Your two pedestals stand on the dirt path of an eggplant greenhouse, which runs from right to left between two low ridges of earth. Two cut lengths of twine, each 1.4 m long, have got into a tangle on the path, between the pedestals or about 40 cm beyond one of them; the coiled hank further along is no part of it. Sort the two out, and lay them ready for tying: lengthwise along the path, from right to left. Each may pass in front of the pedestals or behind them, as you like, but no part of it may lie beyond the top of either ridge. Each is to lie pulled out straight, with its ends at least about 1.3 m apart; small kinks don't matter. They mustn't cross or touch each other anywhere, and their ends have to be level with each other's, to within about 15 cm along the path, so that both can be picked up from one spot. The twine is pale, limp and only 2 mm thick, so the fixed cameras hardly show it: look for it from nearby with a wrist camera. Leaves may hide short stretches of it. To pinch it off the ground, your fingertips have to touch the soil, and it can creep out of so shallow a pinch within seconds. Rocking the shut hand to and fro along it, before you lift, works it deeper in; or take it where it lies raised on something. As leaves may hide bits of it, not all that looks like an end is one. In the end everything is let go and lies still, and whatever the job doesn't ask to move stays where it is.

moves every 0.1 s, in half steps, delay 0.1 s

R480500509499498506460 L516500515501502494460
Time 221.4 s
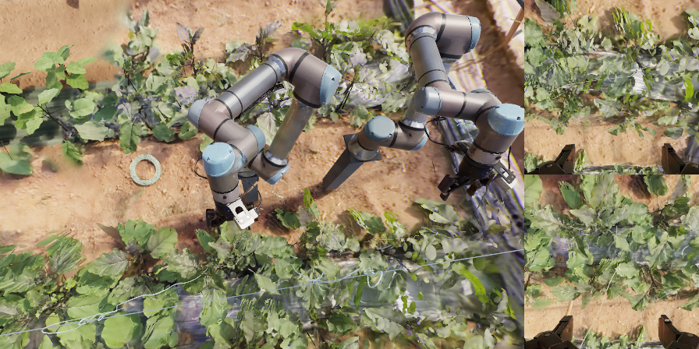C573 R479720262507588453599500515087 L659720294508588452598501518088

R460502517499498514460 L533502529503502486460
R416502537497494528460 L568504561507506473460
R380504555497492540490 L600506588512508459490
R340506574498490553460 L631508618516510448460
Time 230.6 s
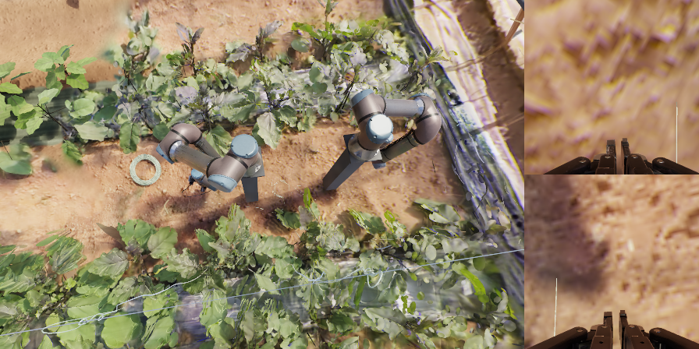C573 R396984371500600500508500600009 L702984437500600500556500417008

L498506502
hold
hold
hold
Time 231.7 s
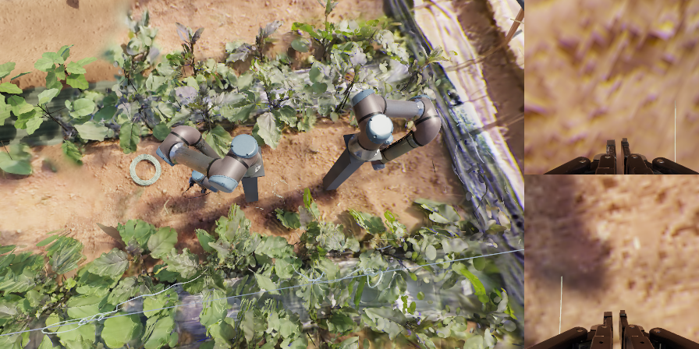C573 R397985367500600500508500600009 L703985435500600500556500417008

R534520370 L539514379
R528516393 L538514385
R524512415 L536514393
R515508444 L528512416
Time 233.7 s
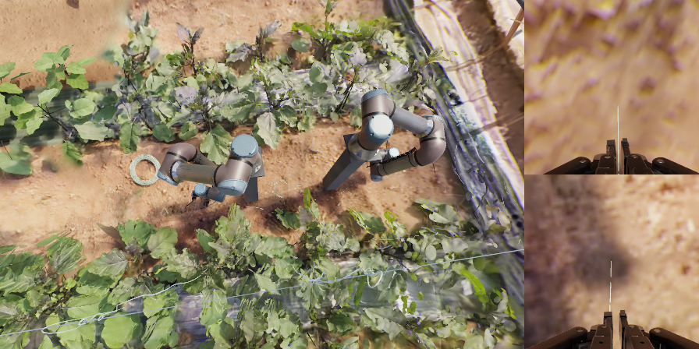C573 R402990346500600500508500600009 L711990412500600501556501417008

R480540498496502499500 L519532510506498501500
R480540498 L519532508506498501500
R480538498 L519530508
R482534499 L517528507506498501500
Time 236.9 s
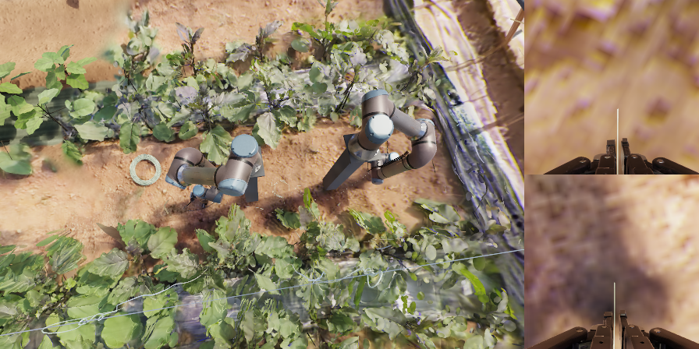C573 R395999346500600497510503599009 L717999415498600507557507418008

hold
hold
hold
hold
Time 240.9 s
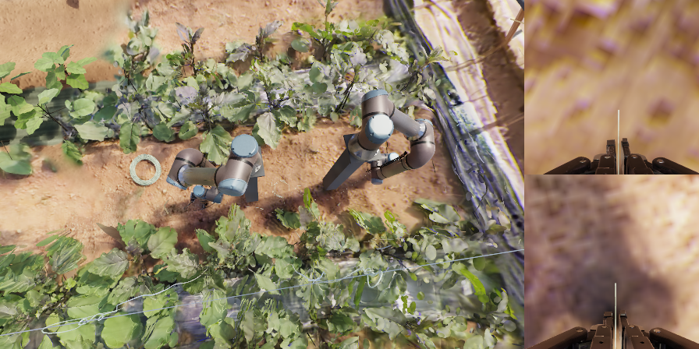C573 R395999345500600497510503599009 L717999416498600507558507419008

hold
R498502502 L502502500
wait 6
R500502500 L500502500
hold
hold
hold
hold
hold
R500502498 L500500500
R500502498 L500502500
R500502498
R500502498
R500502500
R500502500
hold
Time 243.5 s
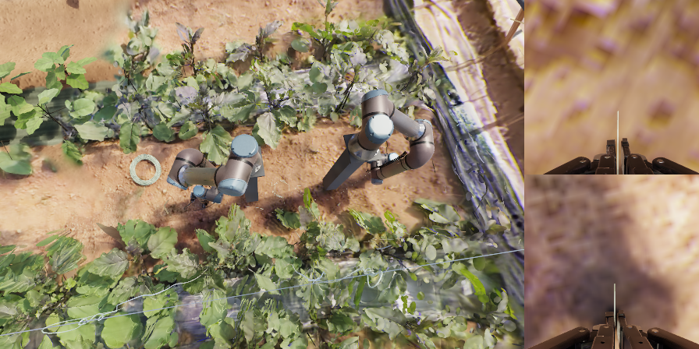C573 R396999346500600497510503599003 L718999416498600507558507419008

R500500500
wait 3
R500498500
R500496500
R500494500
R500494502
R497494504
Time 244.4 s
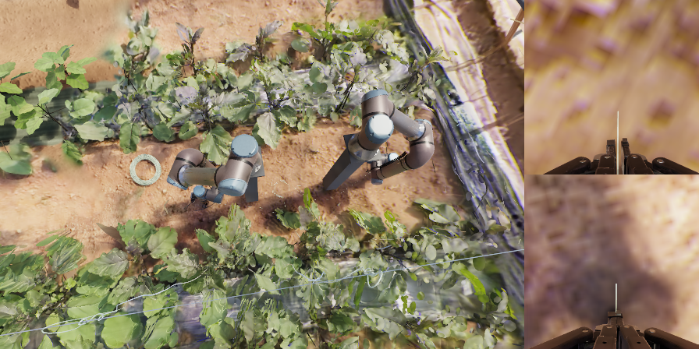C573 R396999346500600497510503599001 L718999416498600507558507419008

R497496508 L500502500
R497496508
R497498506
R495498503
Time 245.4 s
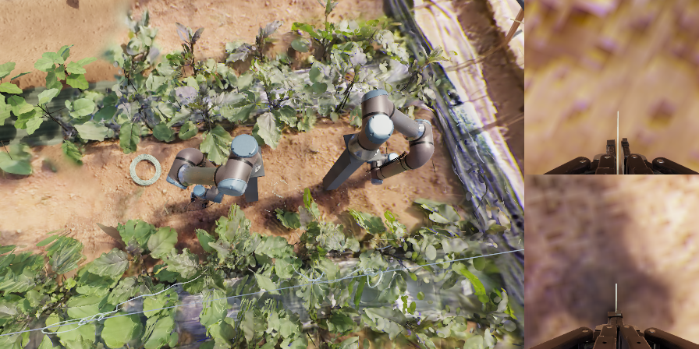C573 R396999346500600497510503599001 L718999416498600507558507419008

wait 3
R502498500
R502496500 L500502500
R502496500
hold
hold
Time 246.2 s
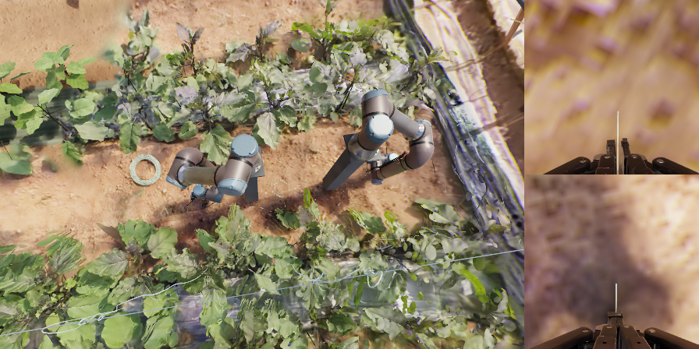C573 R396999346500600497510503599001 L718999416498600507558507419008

hold
hold
L500500500500500500492
L500500500500500500492
L500500500500500500492
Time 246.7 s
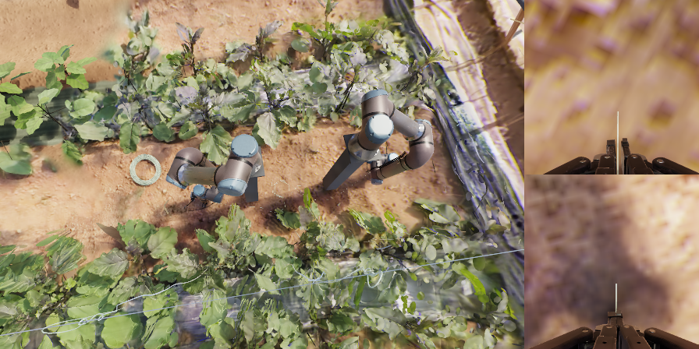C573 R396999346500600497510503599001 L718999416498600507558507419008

hold
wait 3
L500496500
L500490500
R500502500501500514499 L500490500508500489499
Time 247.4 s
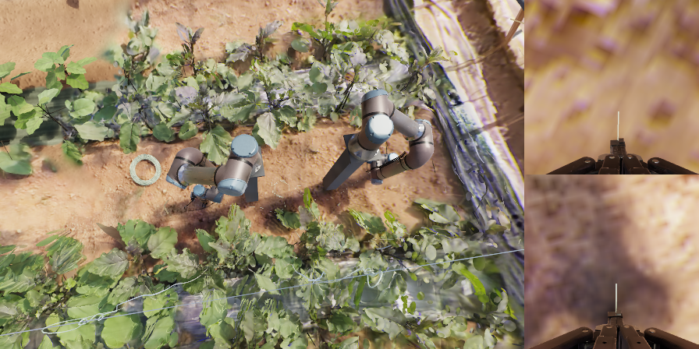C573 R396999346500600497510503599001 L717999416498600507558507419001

R500502500503500527499 L504490501517502477499
R502502498503502539499 L508492499525504466499
R505502497505502548499 L500498500528504458499
R504500499502502525499 L500498500514502478499
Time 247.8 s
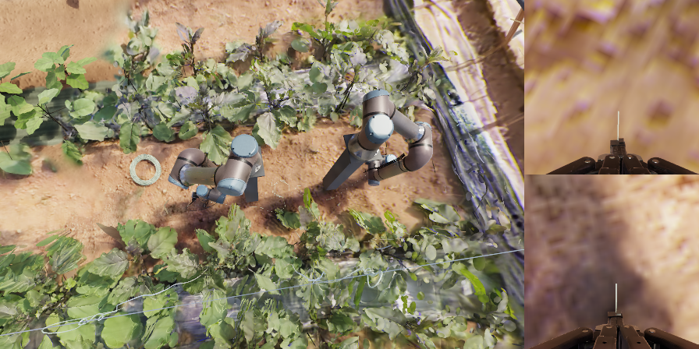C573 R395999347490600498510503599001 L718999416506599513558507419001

R504500499500500500499 L500498500500500500499
R504498499497498473499 L500498500484498521499
R505500497496498457499 L500498500475496536499
R504498499495498448499 L502496500470496543499
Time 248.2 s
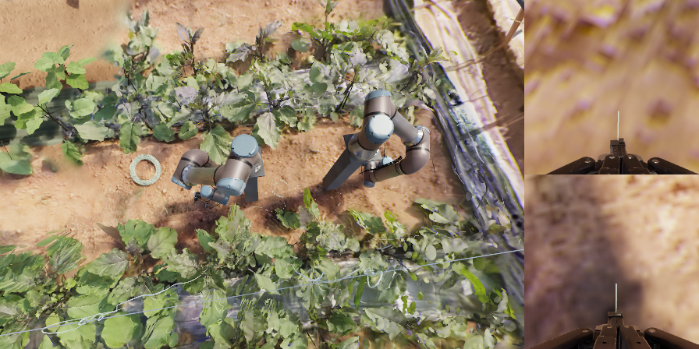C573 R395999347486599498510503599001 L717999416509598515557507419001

R502498498494498444499 L504496499467496545499
R502498498494498442499 L506496499465496546499
R502496498495498440499 L506494499465496546499
R500496500497498471500 L506494499481498523499
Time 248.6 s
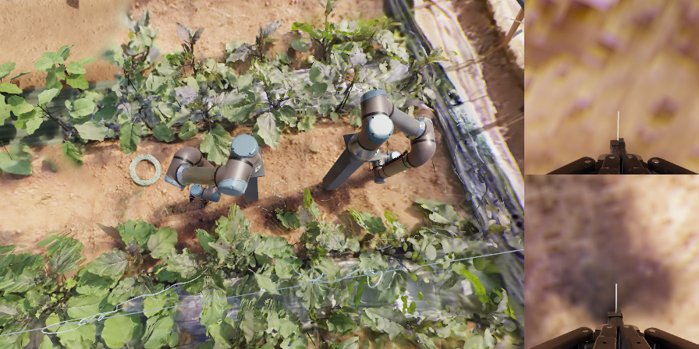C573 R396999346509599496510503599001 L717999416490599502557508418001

R500496500500500500499 L506494499500500498499
R500496500503500529500 L506494501517502475499
R500498500505502548500 L506496501528502460499
R507500497506502556500 L500498500533504453499
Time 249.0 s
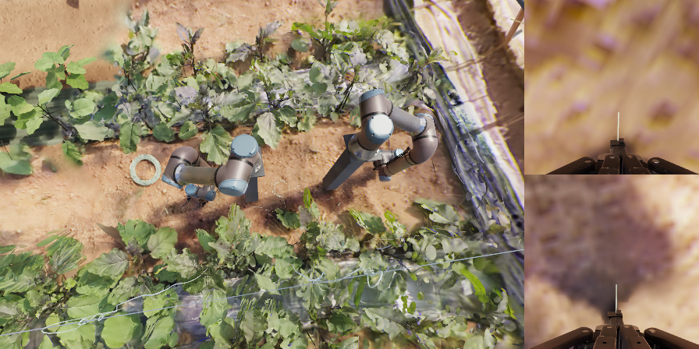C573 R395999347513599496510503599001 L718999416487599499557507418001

R507500497505502560500 L500498500536504450499
R507498497507502562500 L500496500536504448499
R507498497506502564500 L500496500536504446499
R507498497502500533500 L498496500519502473499
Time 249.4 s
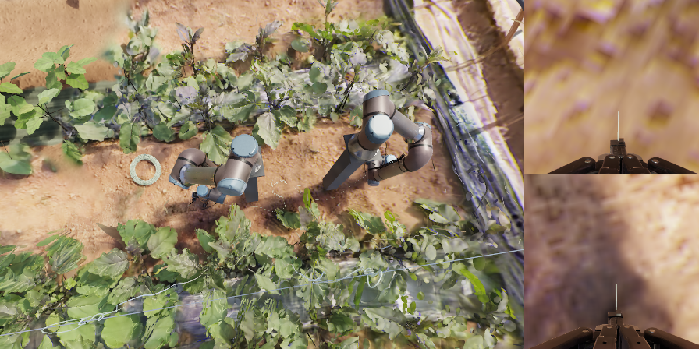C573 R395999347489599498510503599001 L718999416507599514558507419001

R507498497500500500499 L498496500500500498499
R507498497498498469499 L498498500483498523499
R507500497495498450499 L498498500470496541499
R502498498495498440499 L504498501465496548499
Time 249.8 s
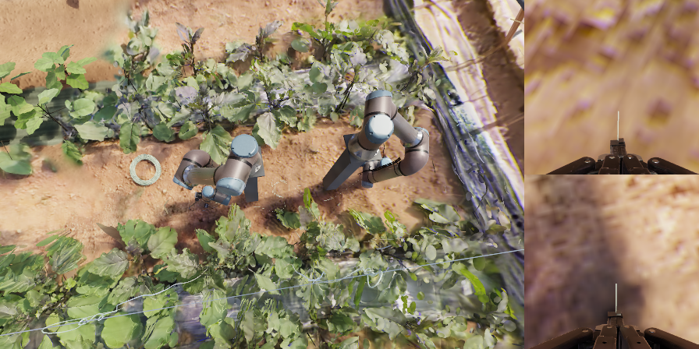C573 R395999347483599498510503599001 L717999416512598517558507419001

R502496498494498434499 L504496501462496552499
R502496498492498431499 L506494501460496554499
R502494498492498431499 L506492499459494555499
R502496500496498465499 L506494499478496529499
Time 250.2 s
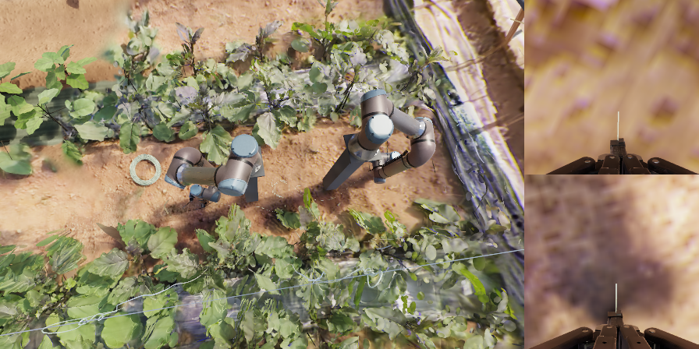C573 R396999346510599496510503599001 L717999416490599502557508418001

R502496500500500498499 L506494499498498502499
R502496500503500529500 L506494501517502475499
R502498500505502548500 L506496501528504458499
R507500497506502558500 L500498500536504450499
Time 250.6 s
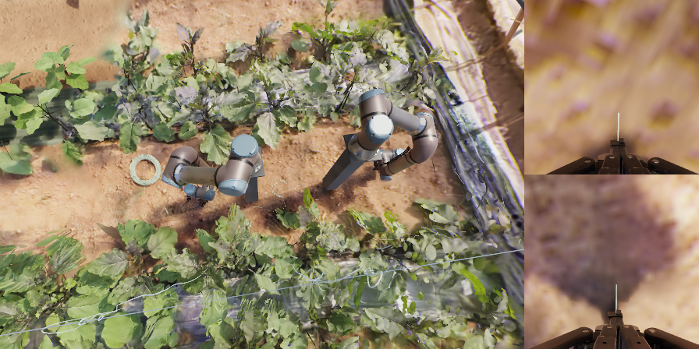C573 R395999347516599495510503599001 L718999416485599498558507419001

R507498497506502564500 L500498500538504446499
R507498497506502566500 L500496500539504444499
R507496497508502569500 L500494500539504444499
R507498497504502535500 L500494500520502469499
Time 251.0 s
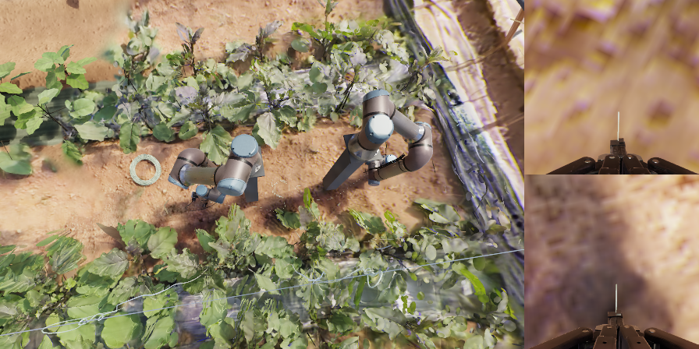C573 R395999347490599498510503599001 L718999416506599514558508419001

R507498497501500504499 L500496500501500496499
R507498497497500475499 L500496500484498519499
R507500497494498454499 L500498500473498536499
R504498501494498444499 L502496498467496545499
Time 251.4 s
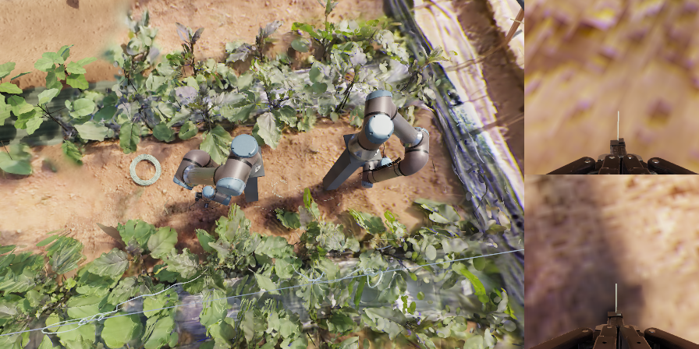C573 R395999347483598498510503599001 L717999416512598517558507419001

R502496500495498440499 L504496499465496548499
R504496503495498438499 L507494497464496550499
R504496503494498436499 L509494498464496550499
R502494502494498436499 L509492498462496550499
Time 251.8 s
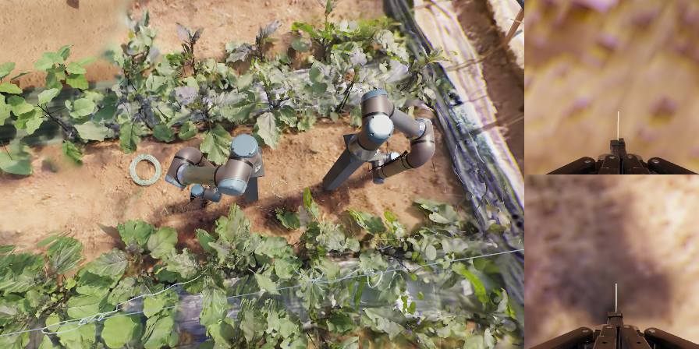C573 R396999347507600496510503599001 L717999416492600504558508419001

R501494504494498436499 L509492496462496550499
R502494502495498452499 L509492498471496537499
R502494502498498467499 L509492498481496527499
R502494502499498482499 L506492499489498514499
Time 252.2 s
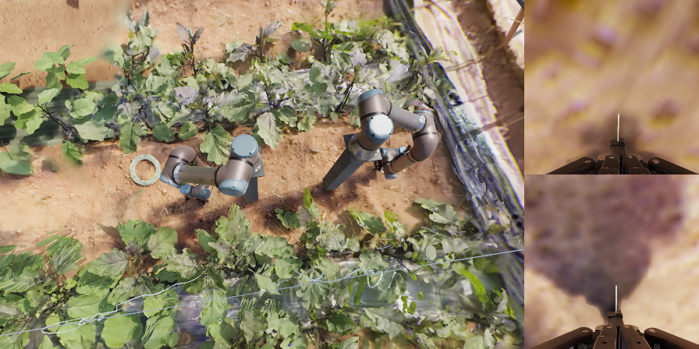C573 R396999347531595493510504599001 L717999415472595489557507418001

R500496500500498490499 L506494499495498507499
L506496499
L506496501
L506498501
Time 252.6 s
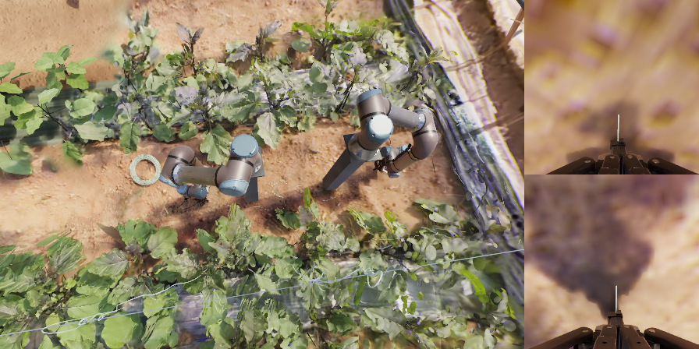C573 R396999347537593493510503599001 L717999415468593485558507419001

L506498501
hold
hold
hold
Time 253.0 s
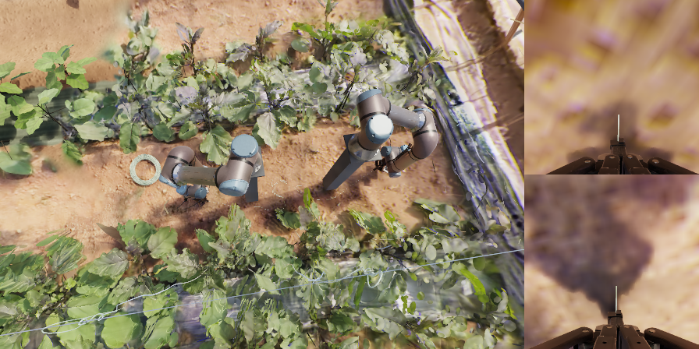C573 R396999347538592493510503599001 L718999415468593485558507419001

hold
hold
hold
hold
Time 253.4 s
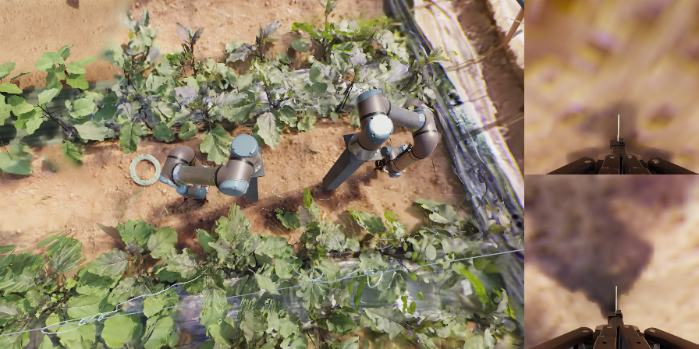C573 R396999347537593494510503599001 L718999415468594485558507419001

hold
hold
hold
hold
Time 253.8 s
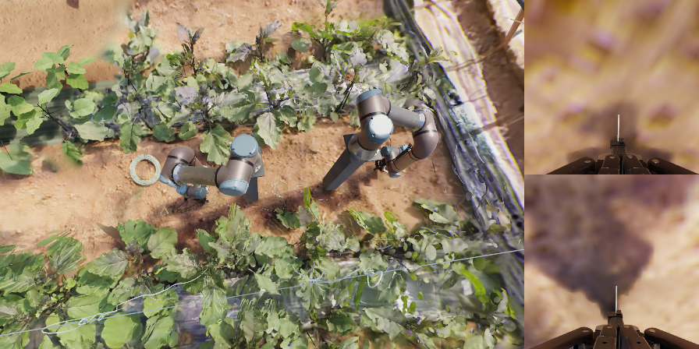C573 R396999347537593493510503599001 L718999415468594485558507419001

hold
hold
hold
hold
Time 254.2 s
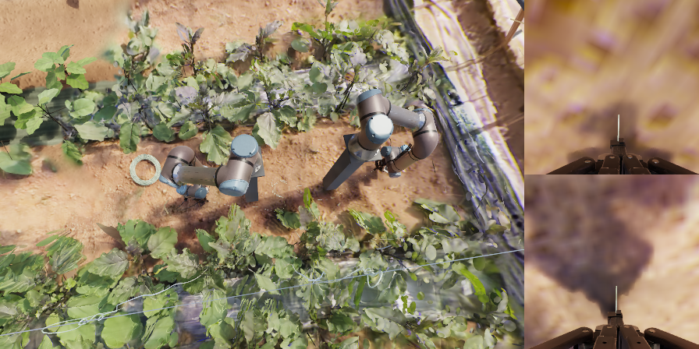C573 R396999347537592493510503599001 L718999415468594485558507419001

hold
hold
hold
hold
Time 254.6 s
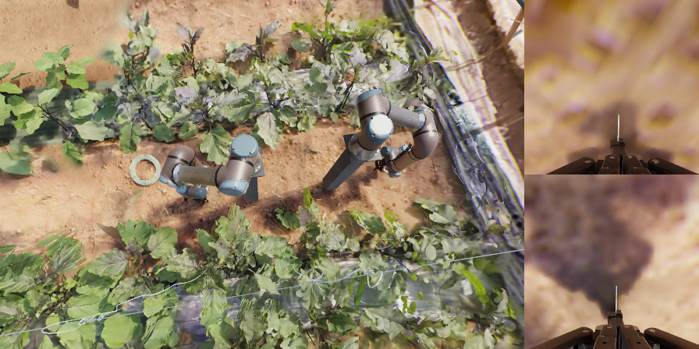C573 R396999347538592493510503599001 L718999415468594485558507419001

hold
hold
hold
hold
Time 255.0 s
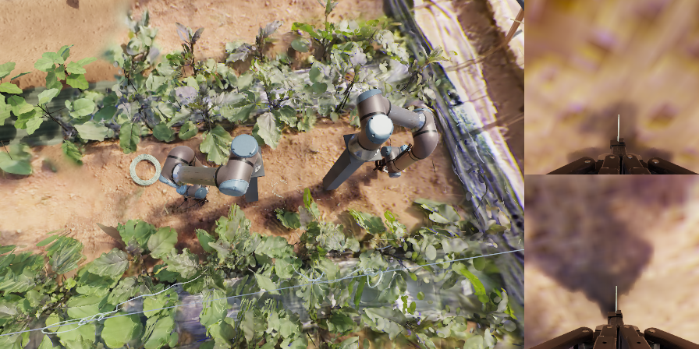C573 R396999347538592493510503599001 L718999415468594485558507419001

hold
hold
hold
hold
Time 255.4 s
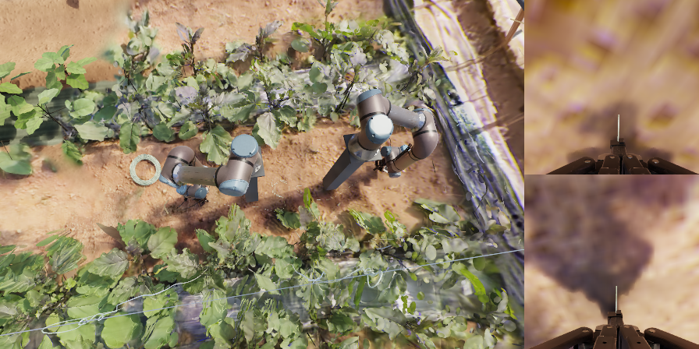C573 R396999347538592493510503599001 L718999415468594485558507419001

hold
hold
hold
hold
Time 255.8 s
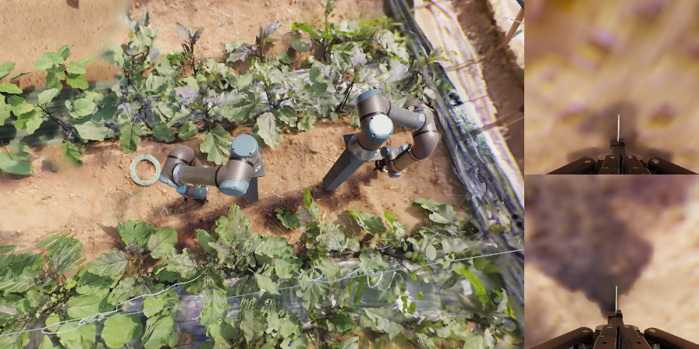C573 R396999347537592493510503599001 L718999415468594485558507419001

hold
hold
hold
R498492502502500511500 L502492500503502492499
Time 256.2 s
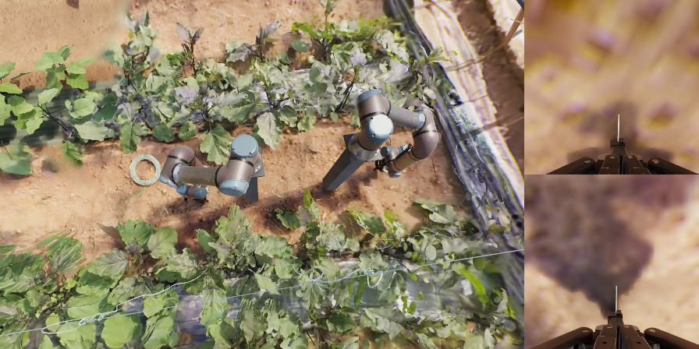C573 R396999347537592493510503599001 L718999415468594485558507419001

R494486501502500521500 L506486503507502483499
R486468501506498542499 L511470506514504466499
R473450501507494560499 L525454509521506451499
R444424496508488579500 L537428507526512438499
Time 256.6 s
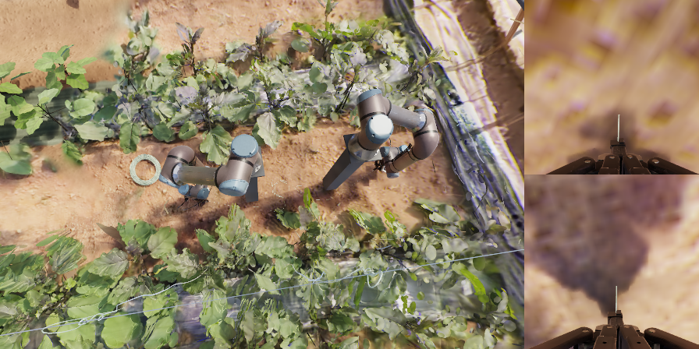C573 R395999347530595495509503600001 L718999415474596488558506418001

R416400491508484591500 L548408503530518426499
R387382483504480588500 L562384497533526423499
R366372477502476586500 L573364491533534421499
R354368473501476573500 L578350484532538427499
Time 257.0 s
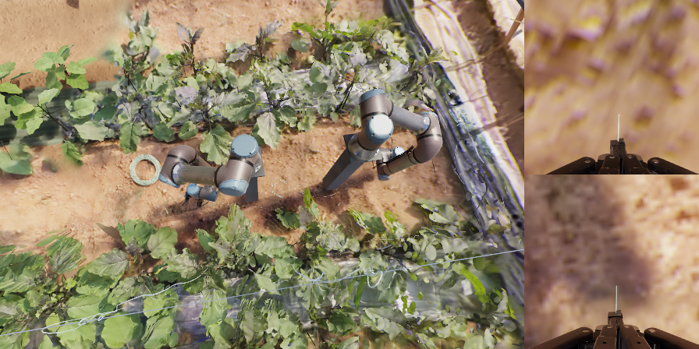C573 R386997346496600498502502600001 L723996416502600501552500415001

R343368469500476565500 L583342479531538432499
R341370467500480555500 L582338473525536442499
R338372464499482547500 L583338469522534449499
R338372462499486538499 L580338466516532456499
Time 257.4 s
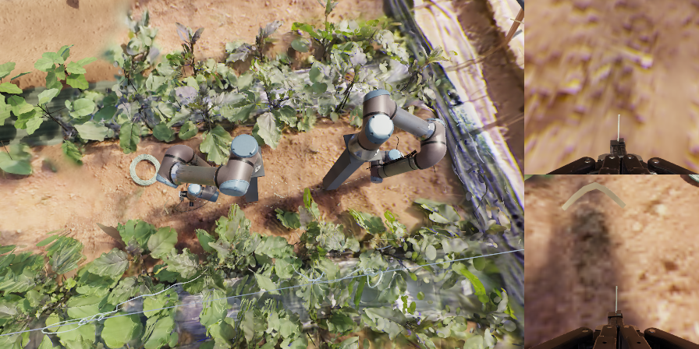C573 R368981343468595497492501600001 L733978414531595511538498407001

R338374462498488534499 L580338466514530460499
R338372462497490530499 L576336465513528464499
R340372462497492528499 L574336465510524467499
R340370462497494528499 L569334468510522469499
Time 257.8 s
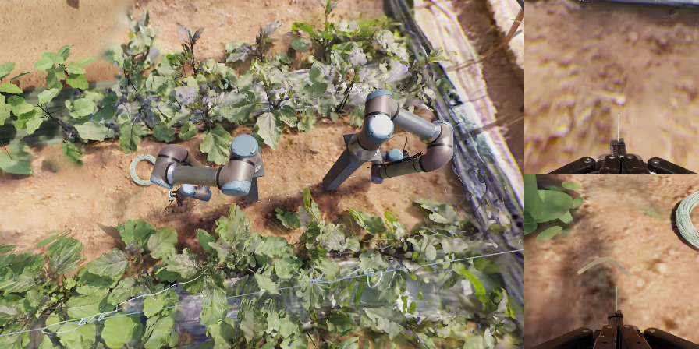C573 R349966339454589494487500599001 L742959410548587511525499403001

R342368463497494526499 L567334470507518471499
R344366463495496526499 L564332471507516473499
R344364463496498524499 L562332473507512473499
R346364463496498522499 L558330474505510474499
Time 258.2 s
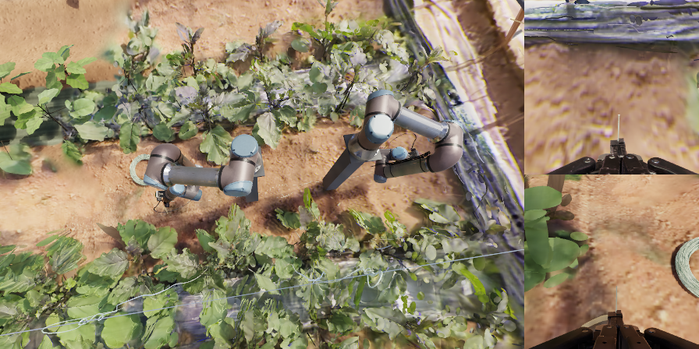C573 R330951334445583492485500599001 L750939406559580510517499401001

R348362464496498522499 L555330476504508476499
R352366464496500522499 L553334479504506478499
R358368467496500520499 L551338479504506478499
R373382470497500518499 L544356482504506480499
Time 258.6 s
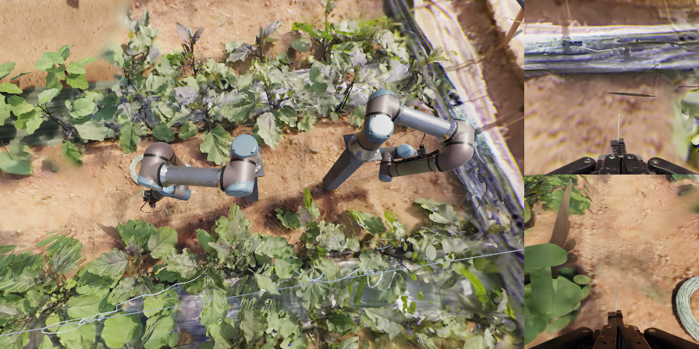C573 R312935330438578490484500599001 L757919403567574509513500401001

R389396475497500516499 L537374485503504482499
R414420480498500512499 L529402487503504486499
R434438486498500510499 L522426492502502490499
R457458490499500506499 L515450495501502494499
